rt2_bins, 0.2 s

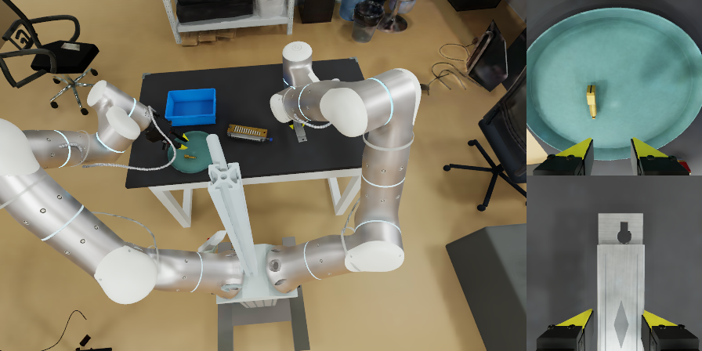R 595 -238 75, -3 -9 -100, 9 -99 8, 38. L 532 265 86, -1 -54 -84, 99 -15 9, 30. Camera -173 -29 1036, 48 -3 -88, -9 -100 -2

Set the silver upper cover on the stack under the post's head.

0 131 145 133 125 130 145 255 120 136 118 128 138 131 168
